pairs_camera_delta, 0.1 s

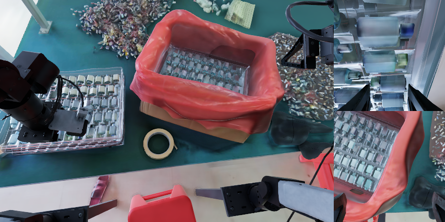R 316 -116 345, -10 -2 100, 99 -7 9, 98. L -320 61 443, -21 47 86, 7 88 -46, 44. Camera 547, 6 -45 -89

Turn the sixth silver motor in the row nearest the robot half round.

L: position x=+12 y=-17 z=-19 rotation rx=+1.5 ry=+3.5 rz=-1.7 grip=+1
